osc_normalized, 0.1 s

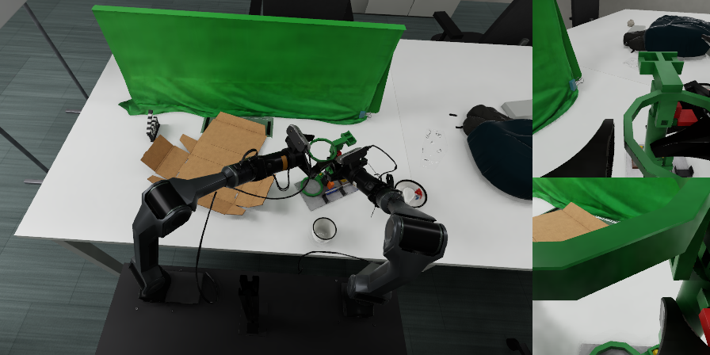R 405 -225 154, 78 50 -38, 54 -84 -1, 24. L 371 -160 237, 50 -83 -23, -86 -51 -5, 96. Camera -167 -20 934, 52 2 -85, 7 -100 2

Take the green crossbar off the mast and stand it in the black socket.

[0.000, 0.000, 0.000, 0.000, 0.000, 0.000, 1.00, 0.000, 0.000, 0.000, 0.000, 0.000, 0.000, -0.61]
